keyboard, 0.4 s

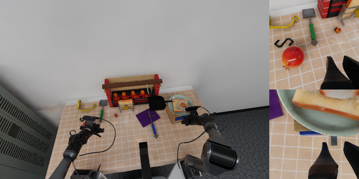R 339 838 423, -12 88 47, 97 1 22, 34. L -272 784 369, 9 74 67, 99 1 -15, 23. Camera 939, -2 76 65, 100 3 0

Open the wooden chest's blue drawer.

R> a3 f11 w5
